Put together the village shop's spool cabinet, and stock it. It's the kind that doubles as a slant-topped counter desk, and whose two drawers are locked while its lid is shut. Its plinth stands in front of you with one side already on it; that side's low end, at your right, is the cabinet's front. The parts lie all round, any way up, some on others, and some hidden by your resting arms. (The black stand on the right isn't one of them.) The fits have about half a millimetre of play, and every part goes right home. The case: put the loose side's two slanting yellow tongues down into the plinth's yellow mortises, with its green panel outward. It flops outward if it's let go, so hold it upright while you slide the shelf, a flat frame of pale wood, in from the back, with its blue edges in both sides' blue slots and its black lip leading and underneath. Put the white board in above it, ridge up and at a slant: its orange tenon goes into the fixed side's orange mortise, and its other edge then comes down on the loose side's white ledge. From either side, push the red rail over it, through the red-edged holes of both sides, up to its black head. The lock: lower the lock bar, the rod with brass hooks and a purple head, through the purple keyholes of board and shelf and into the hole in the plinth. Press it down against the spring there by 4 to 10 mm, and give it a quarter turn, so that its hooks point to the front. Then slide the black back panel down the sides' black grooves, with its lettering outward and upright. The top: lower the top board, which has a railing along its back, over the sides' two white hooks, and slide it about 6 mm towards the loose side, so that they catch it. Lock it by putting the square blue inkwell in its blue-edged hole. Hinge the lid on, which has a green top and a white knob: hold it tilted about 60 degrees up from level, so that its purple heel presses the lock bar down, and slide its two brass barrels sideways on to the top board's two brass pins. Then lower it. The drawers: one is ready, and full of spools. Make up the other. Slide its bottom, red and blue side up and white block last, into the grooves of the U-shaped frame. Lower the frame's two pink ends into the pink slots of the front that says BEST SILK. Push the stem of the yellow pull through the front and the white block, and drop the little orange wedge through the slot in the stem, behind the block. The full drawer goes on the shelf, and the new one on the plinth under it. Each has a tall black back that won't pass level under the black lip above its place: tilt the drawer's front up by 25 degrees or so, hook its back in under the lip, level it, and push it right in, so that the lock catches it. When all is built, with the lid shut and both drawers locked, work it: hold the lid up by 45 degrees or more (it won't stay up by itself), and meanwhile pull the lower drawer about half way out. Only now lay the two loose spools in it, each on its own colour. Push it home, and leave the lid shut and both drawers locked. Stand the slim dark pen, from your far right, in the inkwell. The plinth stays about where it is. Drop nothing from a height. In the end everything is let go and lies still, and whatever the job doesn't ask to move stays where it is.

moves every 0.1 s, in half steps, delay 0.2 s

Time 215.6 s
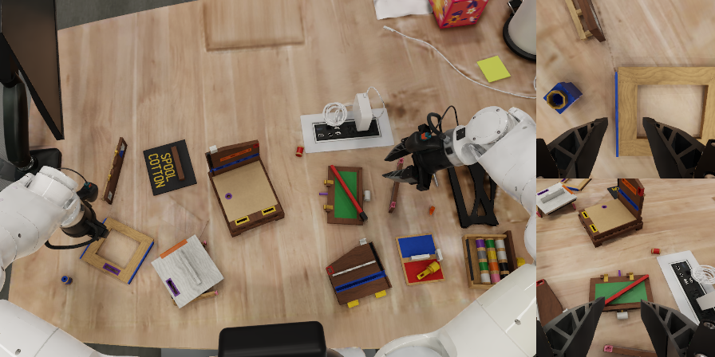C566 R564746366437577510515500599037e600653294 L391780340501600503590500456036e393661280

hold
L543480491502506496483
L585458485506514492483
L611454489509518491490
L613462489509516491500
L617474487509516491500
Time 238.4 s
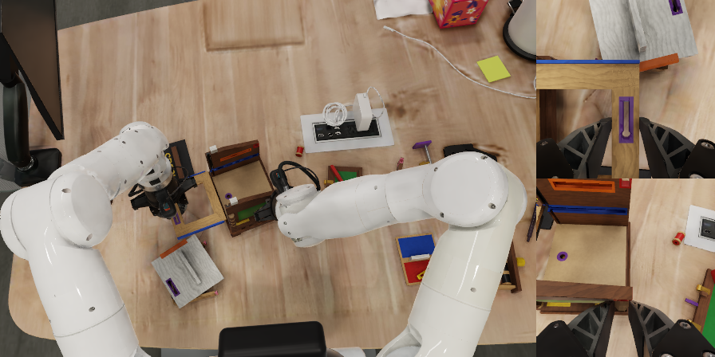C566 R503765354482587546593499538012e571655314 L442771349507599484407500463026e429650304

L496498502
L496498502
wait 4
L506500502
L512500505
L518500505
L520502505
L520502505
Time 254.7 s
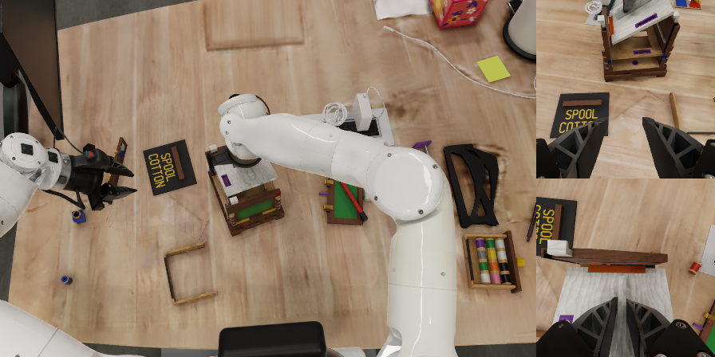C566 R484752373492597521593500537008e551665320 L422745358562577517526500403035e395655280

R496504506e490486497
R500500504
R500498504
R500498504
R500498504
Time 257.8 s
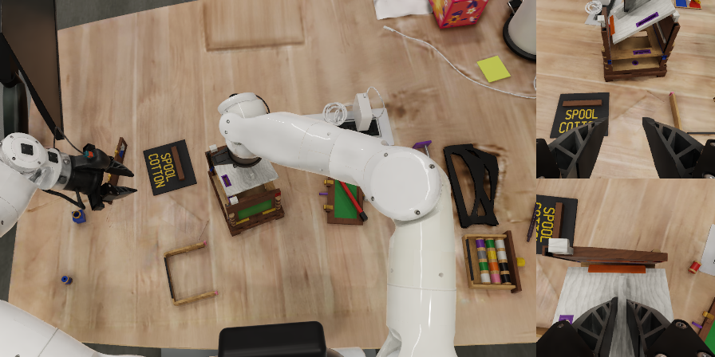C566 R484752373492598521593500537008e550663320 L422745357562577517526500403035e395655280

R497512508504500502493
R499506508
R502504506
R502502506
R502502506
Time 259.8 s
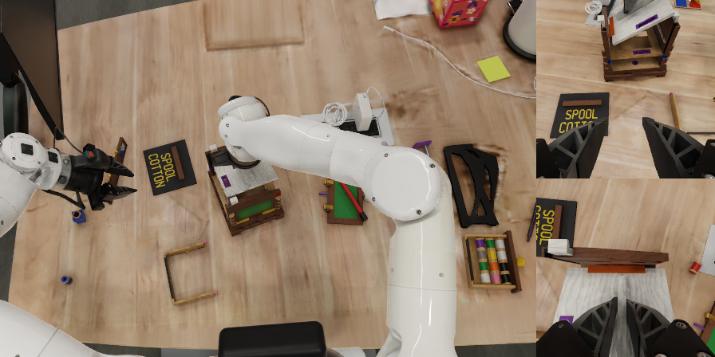C566 R484752372492597521593500536008e550663320 L422745357562577517526500403035e395655280

hold
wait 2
R500504502502502500493
R500508504504502502493
R498510504
R500512502504500502493
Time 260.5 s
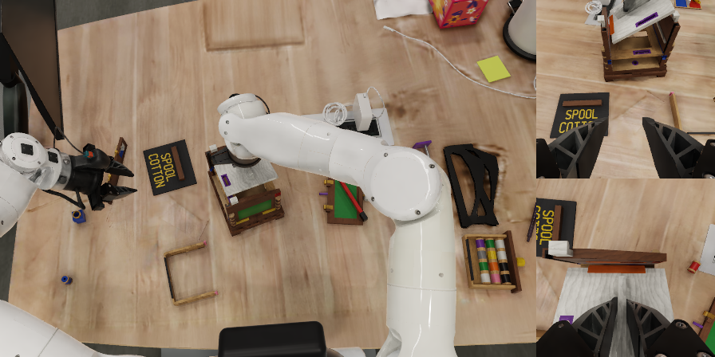C566 R483752373492597522593500536008e550663320 L422745357562577517526500403035e395655280

R500510506
R499508508504500500493
R499504508
R502502506
R502502506
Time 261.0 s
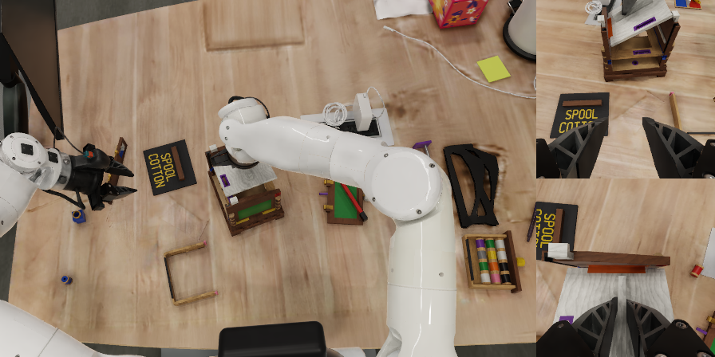C566 R483753373491597524593500536008e551664320 L422745357562577517526500403035e395655280

R502502506
R502502506
R502502506
R502502506
R502502506
R502502506
R502502506
R502502506
R502502506
R502502506
R504498500498502500493
R506496494
R506492494496502498493
R504490492494500498493
R502494498
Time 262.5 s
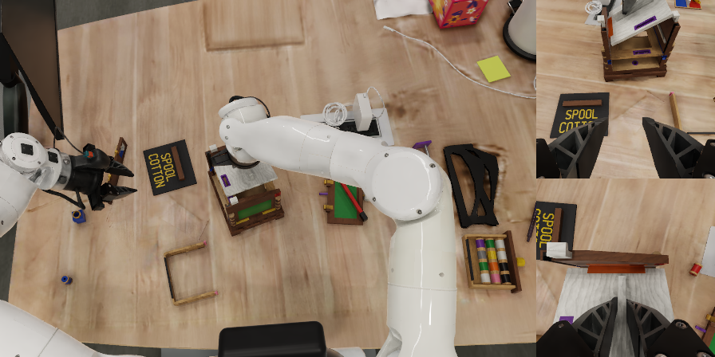C566 R483753373491597523594500535008e551663320 L422745357562577517526500403035e395655280

hold
hold
hold
R500504502
R498508506504500500493
R498510506506500502493
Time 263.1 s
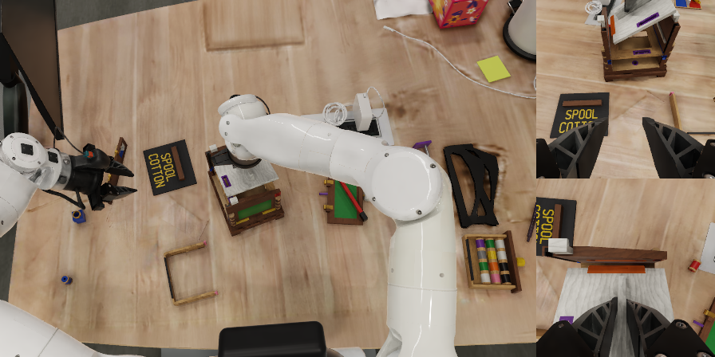C566 R484752372492597521593500536008e550663320 L422745357562577517526500403035e395655280

R498512502
R500510504502500500493
R499506508504500500493
R500504506
hold
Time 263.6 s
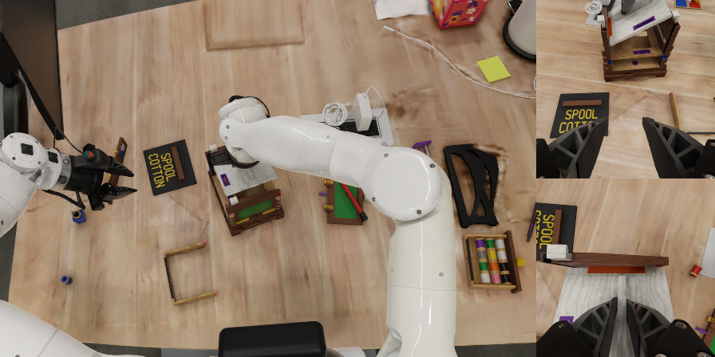C566 R483753374491597524593500536008e551664320 L422745357562577517526500403035e395655280

hold
hold
R502504500506500502493
R502506498512500505493
R502506496514500507493
R502506496516500507493
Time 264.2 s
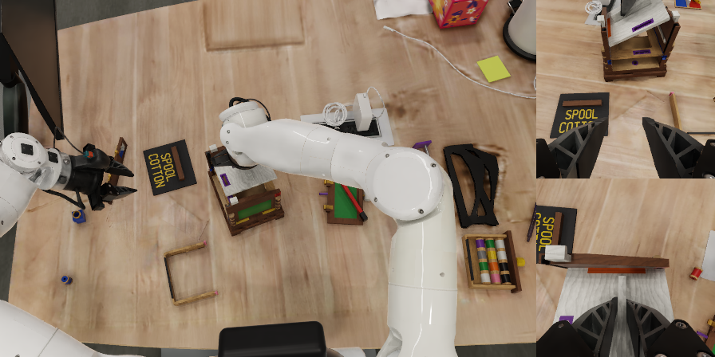C566 R483754374490595528593500536008e552664320 L422745357562577517526500403035e395655280

R502506496516500507493e512482495
R502506498514500505493e506480494
R502506498514500505493
R502506498516500505493
R502508498516500507493
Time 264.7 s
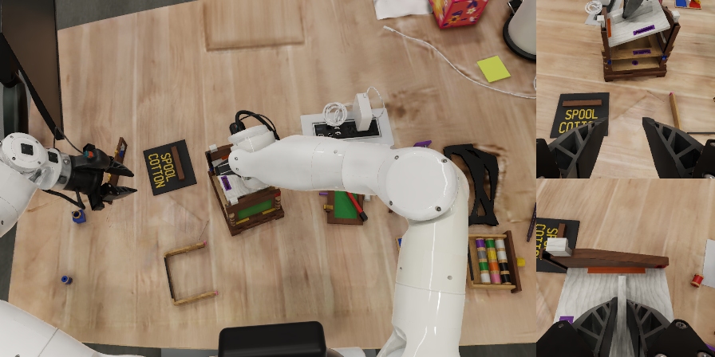C566 R483755373484590540593500536008e556661319 L422745357562577517526500403035e395655280

R502508498514500505493e502486496
R502508498514500505493e496484496
R502508498514500505493
R502510498514500505493
R502510498514500505493
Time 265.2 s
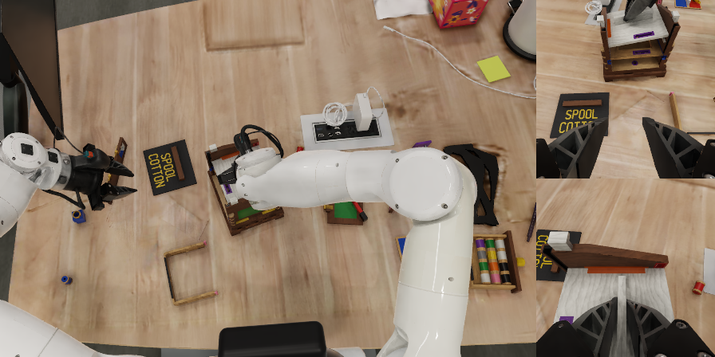C566 R483757373480583552594501535008e557660319 L422745357562577517526500403035e395655280

R502510498514500505493
R502510498512500505493e492492499
R502506498e490490497
R502502498
R502504498
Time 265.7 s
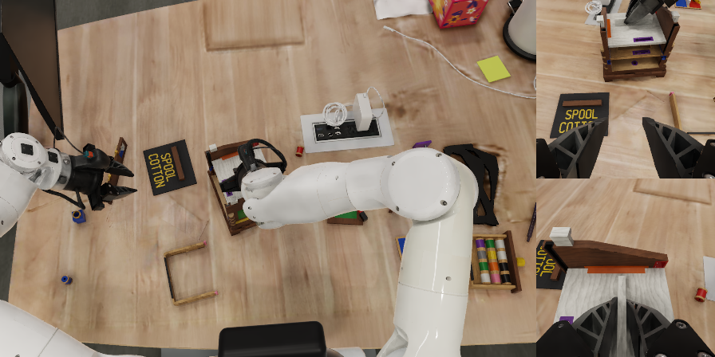C566 R483759373476575561594501535008e557660319 L422745357562577517526500403035e395655280

R502504498
R502504498
R502504498
R502504498
R502504498
R502504498
R502504498
R502504498
R502502498
R502502498
R502502498500500500514
R502502500500500500510
R500500500500500500507
hold
R505490490
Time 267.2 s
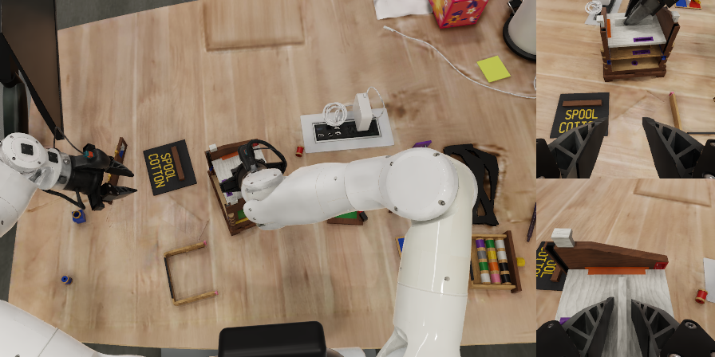C566 R483759373476575562594501535018e557659318 L422745357562577517526500403035e395655280

R509478481e503470488
R512464469e511458483
R516454463
R516456463
R512460467
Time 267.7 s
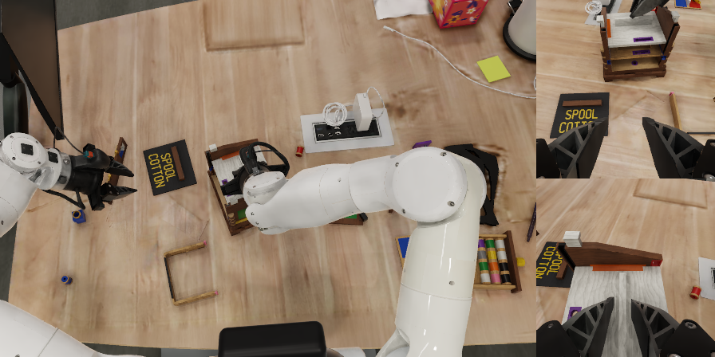C566 R485754369476575562594501535018e558655317 L422745357562577517526500403035e395655280

R507478480
R503492492
hold
hold
hold
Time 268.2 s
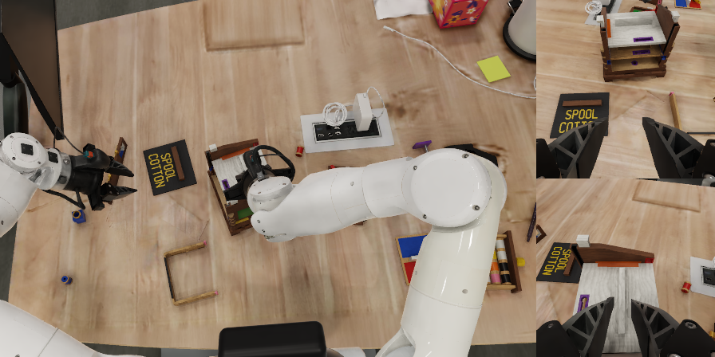C566 R487747364476574562594501535018e562649314 L422745357562577517526500403035e395655280

hold
R547500491490498495510
R595502482481496491510
R623498484479500491506
R621498484481500491500
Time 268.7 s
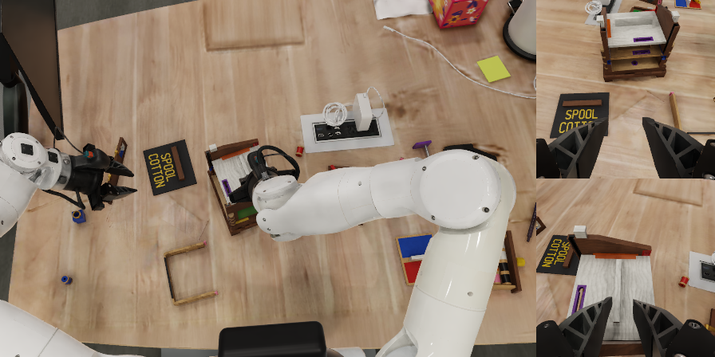C566 R492748361476579557593501537024e567648311 L422745357562577517526500403035e395655280

R621496484481498491500
R621498484478498493500
R621500486480500493500
R621504484481500491500
R619514484479498491500
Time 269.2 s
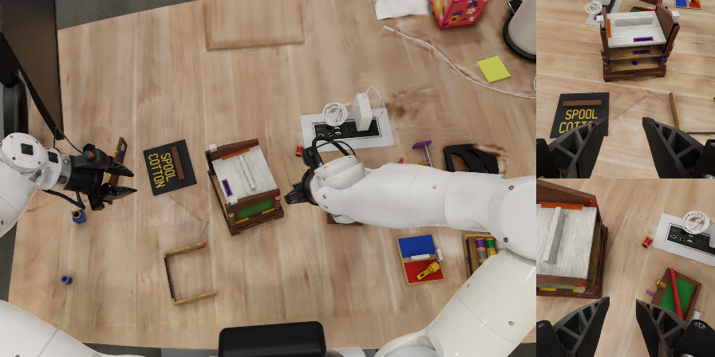C566 R522748356482590539591500541027e587645299 L422745357562577517526500403035e395655280

R617522487481500491500
R605550489481500491500
R589574488479500491500
R565590486477500490500
R545596489479498491500
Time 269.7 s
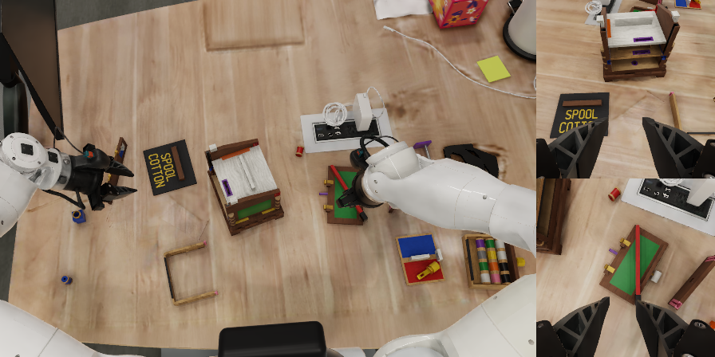C566 R549755351489597522590500544027e599648291 L422745357562577517526500403035e395655280

R524578494486498493500
R510558497492500496500
R502528500e483506521
R502512500e487498509
R504504500
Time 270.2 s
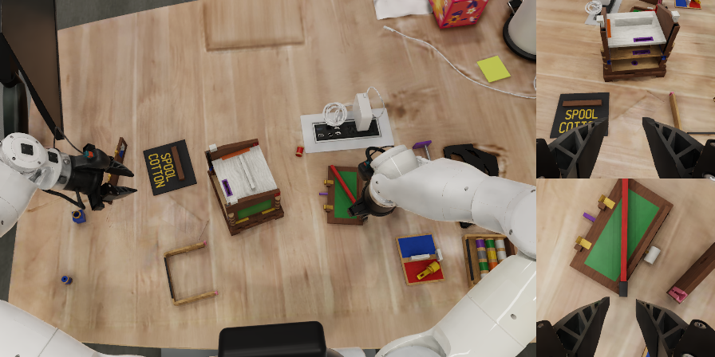C566 R557772350494599510590501544027e596655299 L422745357562577517526500403035e395655280

R504500502
hold
R504502500
R504502500
R504502500
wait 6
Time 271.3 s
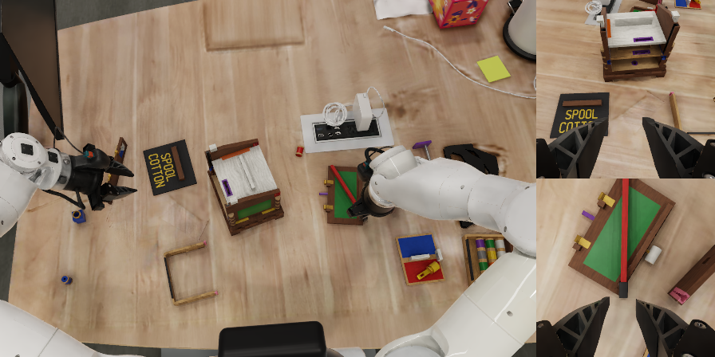C566 R557774350494599509590501544027e594654300 L422745357562577517526500403035e395655280

R498526504
R496552508
R496558502
R496552502
R496538502
R496528502
R496514500498500500473
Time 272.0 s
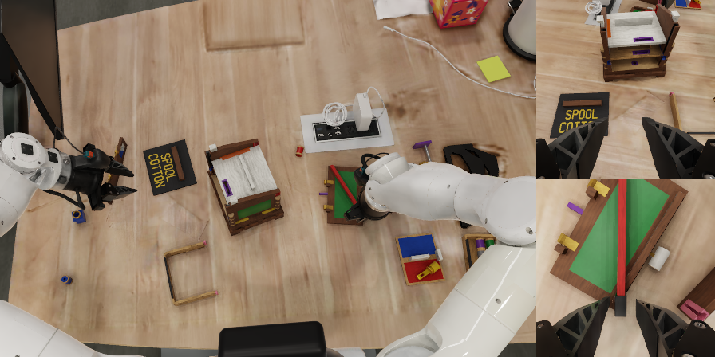C566 R557784351494599510590501544027e591660305 L422745357562577517526500403035e395655280

R496504500498500500473
R496498502500500500486
R496500500500500502489
R496500500500500502489
R498500500500500500489
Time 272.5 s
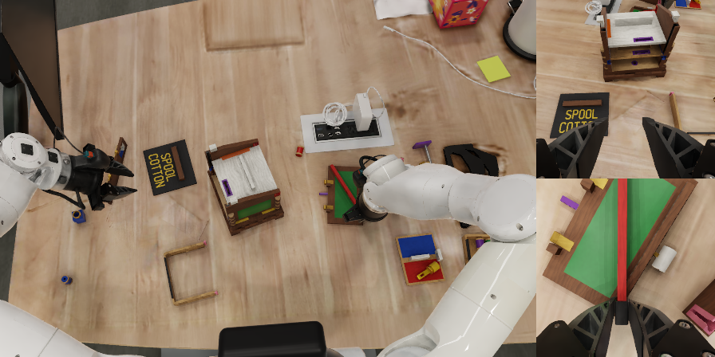C566 R557787351495599509590501544012e590662307 L422745357562577517526500403035e395655280

hold
hold
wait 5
R496466496496500500490
R493432492490500499490
R468422474482502499490
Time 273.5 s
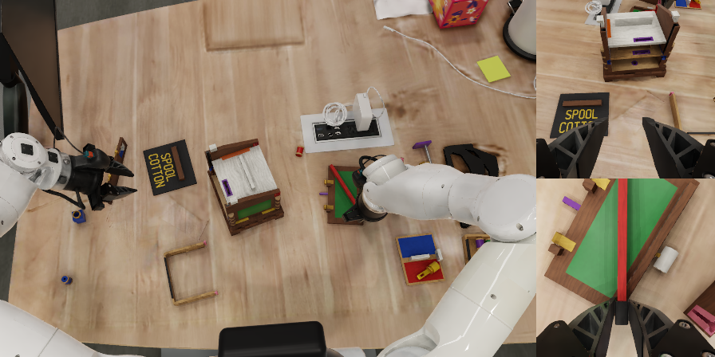C566 R556786351495600507590501544012e589662307 L422745357562577517526500403035e395655280

R447432449472502498490
R432448434476500498490
R430458431484502499490e448446505
R429466423496502500490e450440495
R437470424506502496490
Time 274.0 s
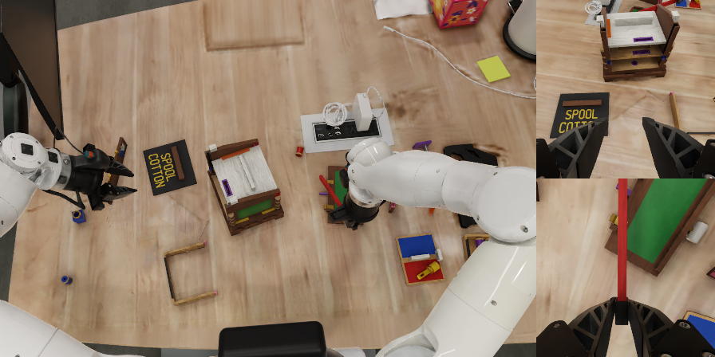C566 R545771338495599488591509540012e585652306 L422745357562577517526500403035e395655280

R435470418516502499490
R429470421526502502490
R432470428530502502490
R438472436530502502490
R454482469522500501490
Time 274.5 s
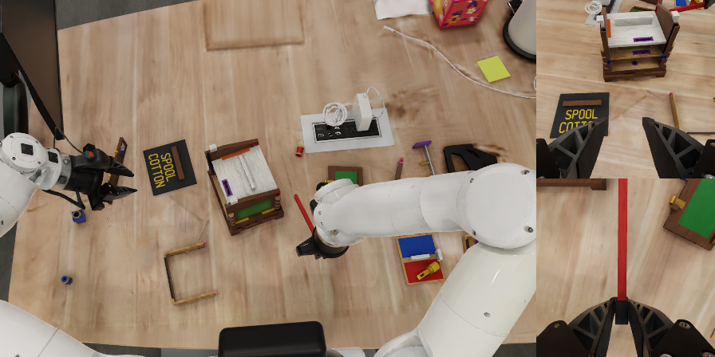C566 R527764320495600502593504536012e576639303 L422745357562577517526500403035e395655280

R470490498510498501490e499514512
R485496509e513518511
R492500503
hold
hold
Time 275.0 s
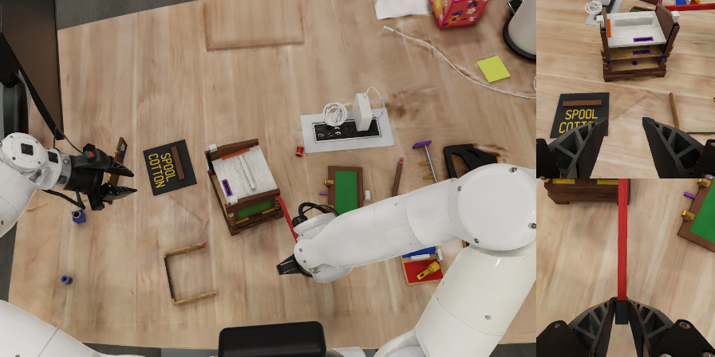C566 R519761315494599514594500535012e573638303 L422745357562577517526500403035e395655280

hold
R498500506
R497500508500498498490
R497500510
R495500510e519522509
R498500506e522522507
R494500500
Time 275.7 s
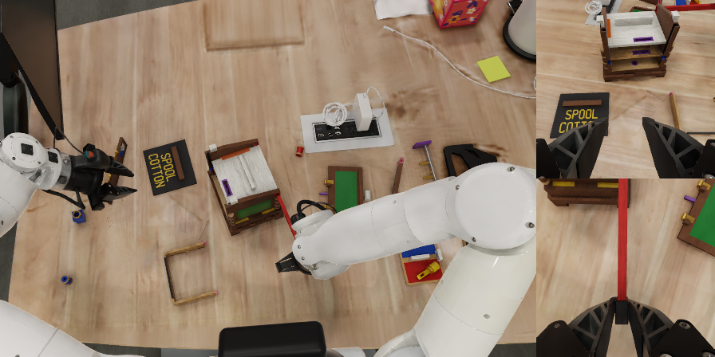C566 R518761317495599515593500536011e572638303 L422745357562577517526500403035e395655280

hold
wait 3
R500500502
R500500504
R497500508
R495500512e518520507
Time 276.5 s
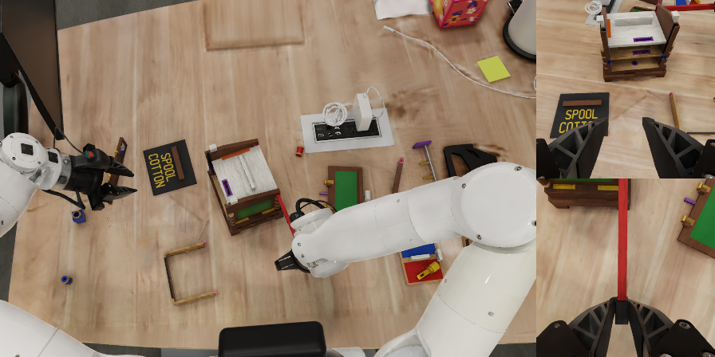C566 R518761318495599515593500536011e575641304 L422745357562577517526500403035e395655280

R493500512e519526509
R491502511
R493502512
R495500514
R497500508e510512503
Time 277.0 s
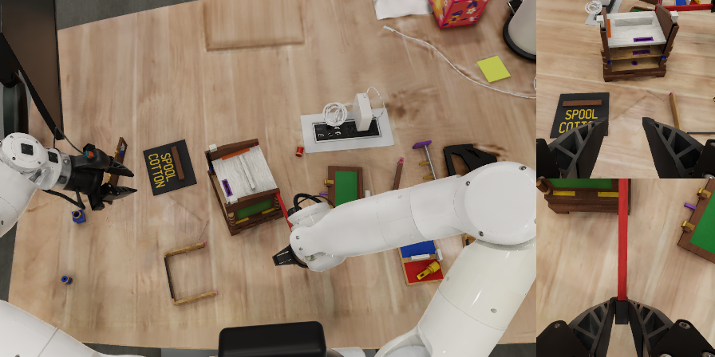C566 R517761320495599514593500536011e577644306 L422745357562577517526500403035e395655280

Re512512503
hold
hold
hold
hold
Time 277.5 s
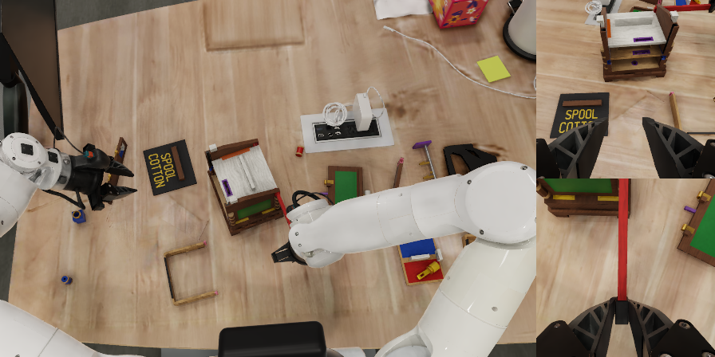C566 R516761321495599515593500536011e577646306 L422745357562577517526500403035e395655280

R493500518
R488500533
R483500543
R483500541e495520514
R483500541e497524514
R481500541
R483500543
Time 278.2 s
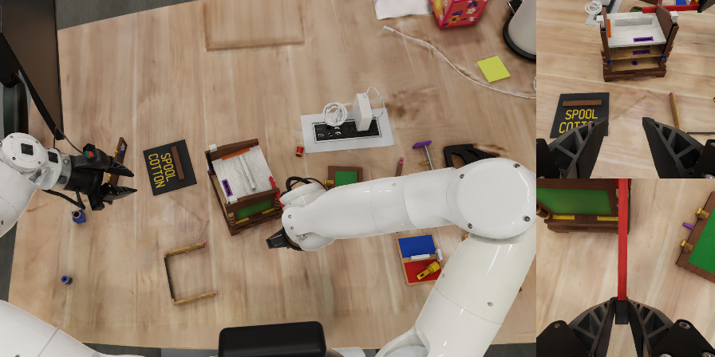C566 R513761330495599514593499536011e575648309 L422745357562577517526500403035e395655280

R483500543
R481502541
R481502541e491522513
R483500541e493526514
R483500541
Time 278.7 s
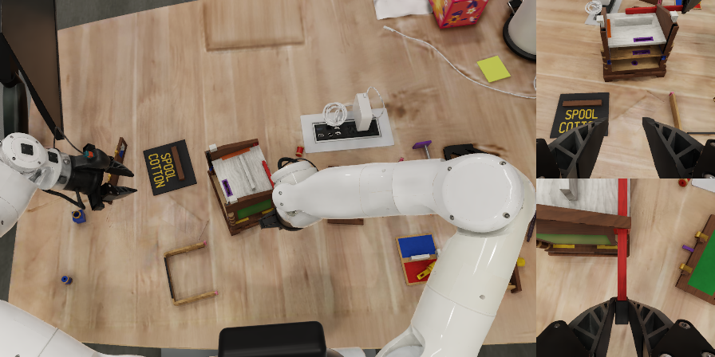C566 R509761340495599515593499536011e572651312 L422745357562577517526500403035e395655280

R484500537
R486502533
R493502518
R498500506
hold
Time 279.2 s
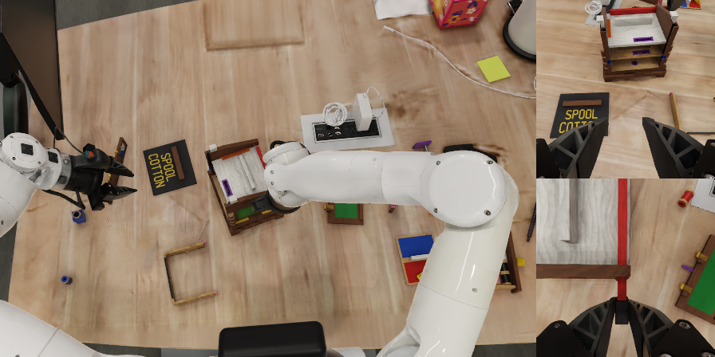C566 R505761349495599514593500536011e569655314 L422745357562577517526500403035e395655280

hold
R497500508
R495500514
R493500518
R493502518
R493502518e500518506
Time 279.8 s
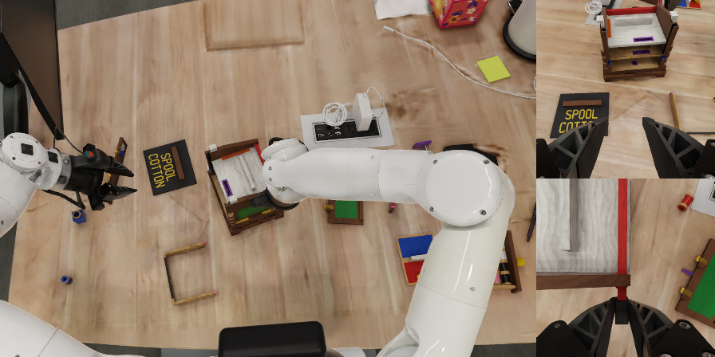C566 R505761351495599514593500536011e568656315 L422745357562577517526500403035e395655280

R493502518e500518506
R495502510
R498500504
R498500504
R498502504
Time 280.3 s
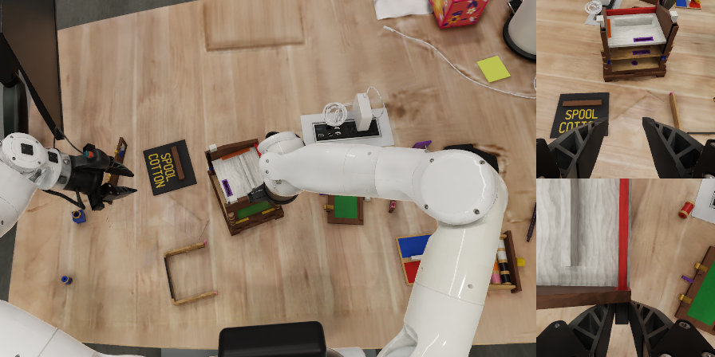C566 R503761353495599514593500537011e567658316 L422745357562577517526500403035e395655280

R500502504
R500500504
R498500504
R498502504
R498502504
R498500504
R500500504
R500502504
R498502504
R500500504500502500514
R500500502500500500510
R500500500500500500507
hold
R500480494
R503462492
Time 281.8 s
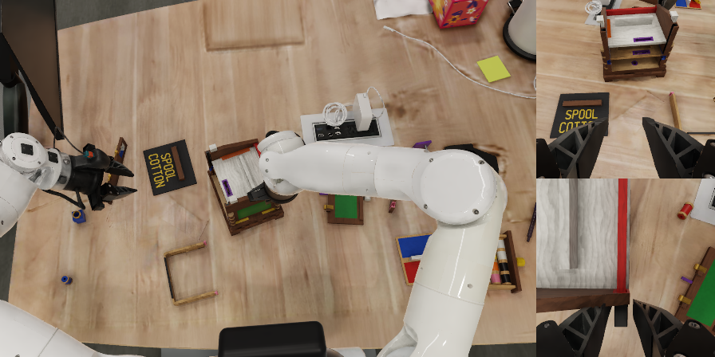C566 R503761354495599514593499536021e567657316 L422745357562577517526500403035e395655280

R500448494
R500446494e521482485
R500466496e516494493
R498488498
hold
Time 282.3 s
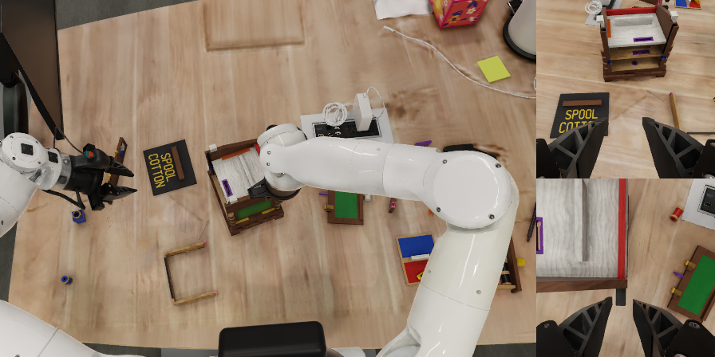C566 R504752353495599514593499536021e570654314 L422745357562577517526500403035e395655280

hold
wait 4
R545508519506502502537
R590516538512504503537
R617520546512508503524
R617518544512506505505
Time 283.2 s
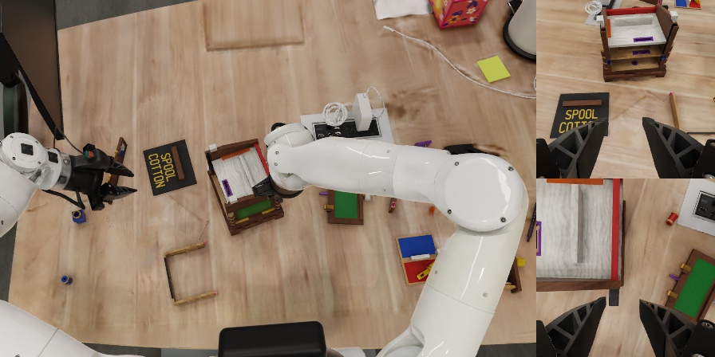C566 R506751354494599516593500537034e573654313 L422745357562577517526500403035e395655280

R617516544514506505500
R618516542514508505500
R618516542512508505500e563516452
R617516544512508505500e553514453
R621512548514508503500
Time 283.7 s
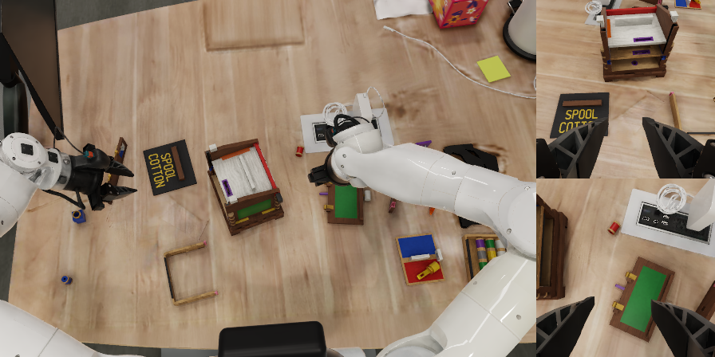C566 R537755367491595530594499533058e595661302 L422745357562577517526500403035e395655280

R621512546514508503500
R619516544512508505500
R619518544512510505500
R621524544514510503500
R619526544514508503500
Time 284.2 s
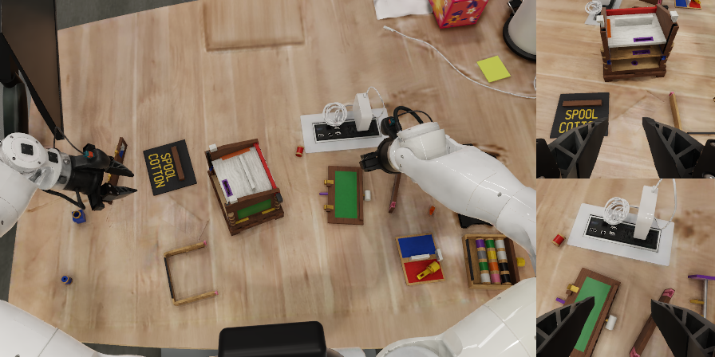C566 R566758379488590542596499529058e607666291 L422745357562577517526500403035e395655280

R620536540512508503500
R620542540512508503500
R600560534510506503500
R582572529508506501500e478524539
R545568521504504498500e471518544
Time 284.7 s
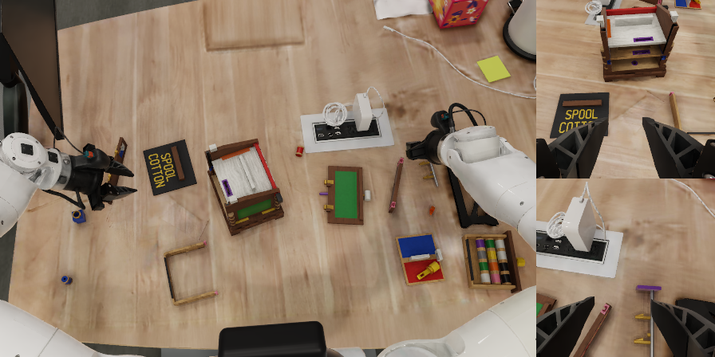C566 R593764391487583555597500523058e609672289 L422745357562577517526500403035e395655280

R523554515
R503528508
R504514500
R500502502
hold
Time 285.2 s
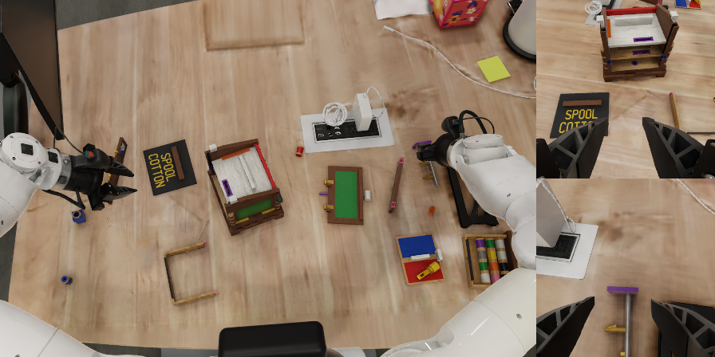C566 R601775396488581558598499521058e605676296 L422745357562577517526500403035e395655280

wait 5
R499522514502502500500
R496544530
R494552528498502500500
R494546526e453530545
R497534520e458520537
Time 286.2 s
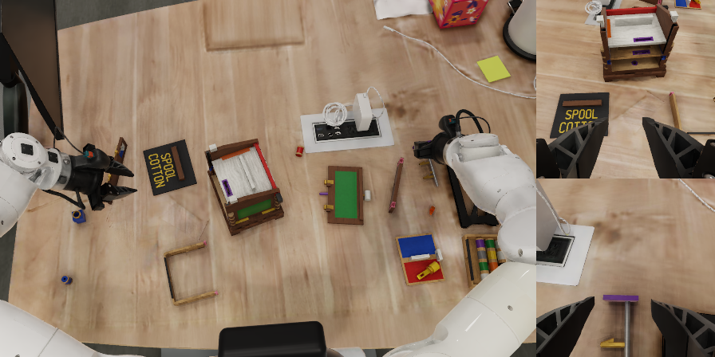C566 R601780400489580559598500519058e601680300 L422745357562577517526500403035e395655280

R501528512
R504516504498500498460
R504508498498498496460
R504502496500500498460
R504502496500500500460
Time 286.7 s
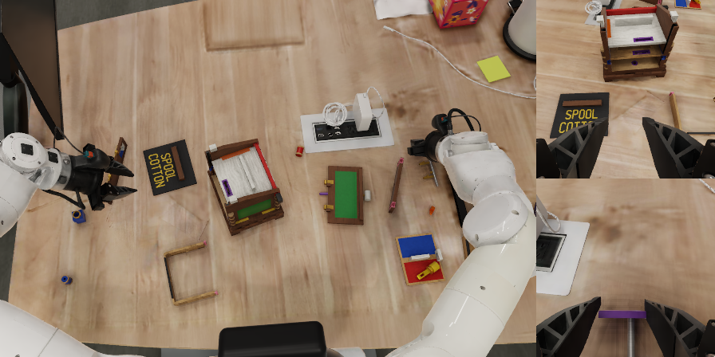C566 R599786404489580558598500519043e593684308 L422745357562577517526500403035e395655280

R502502496498500500460
R504502496498500498460
R504502498
R502502498
hold
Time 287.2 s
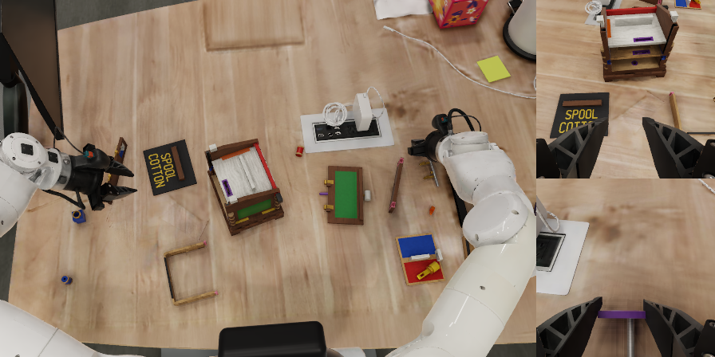C566 R600786404489580558598500519042e593684308 L422745357562577517526500403035e395655280

R502502496
R502502496
R502502496
R502502498
R502502498
R502502498
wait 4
R494468496502496504490 L536476496512524505512
R487434491506490506490 L575452493521550509512
R457412485513480515490 L597434494527560512507
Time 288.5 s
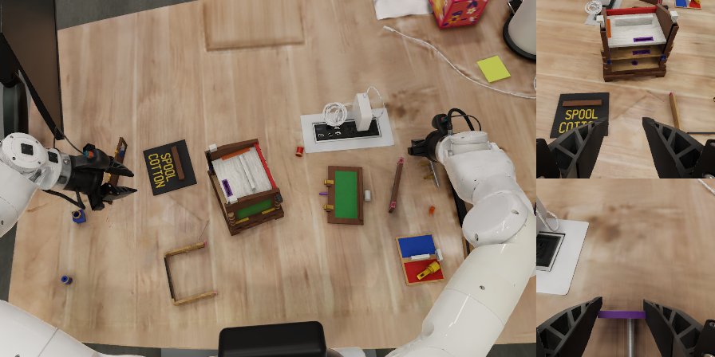C566 R599786404489581558598500520042e594683307 L423745357561577516523501403037e396654280

R427412475519472523490 L595434492527562514500
R414422464520468527490 L595434492527562514500
R412428462520468525490e528462462 L595434494527562514500
R408434460518470525490e522470467 L597436492527560514500
R406436460519468523490 L595438492527560514500
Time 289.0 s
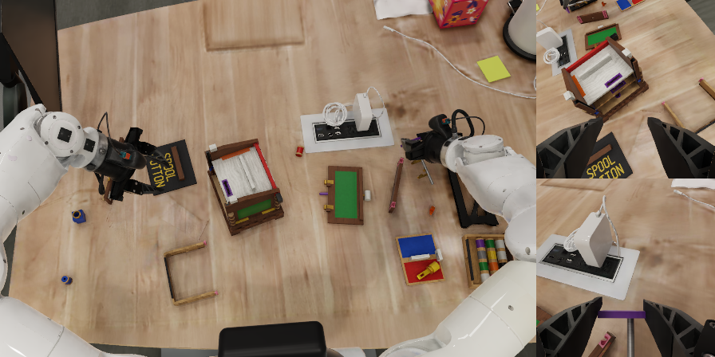C566 R587770398467572561592509539042e602672299 L443732355558581503476521405046e402645281

R406436460518468525490 L595438492527562514500
R406438460518468525490 L595438492527562514500
R404438460518468525490 L595440490525562514500
R402438460518468525490 L595442490525560514500
R402440460520468525490 L585450493525554514500e539488517
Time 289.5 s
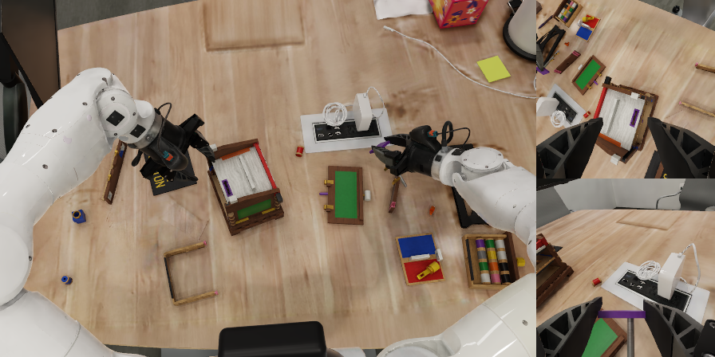C566 R561754385433549555570519568042e607669292 L469715352546588494425536445046e414635284

R404442458520468525490 L578456495523550512500e531498518
R405444454518468525490 L558482496514534507500
R403444456517468523490 L540504497508520504500
R401444456519466523490 L520508497504510502500
R401444456518466525490 L508504497e485520511
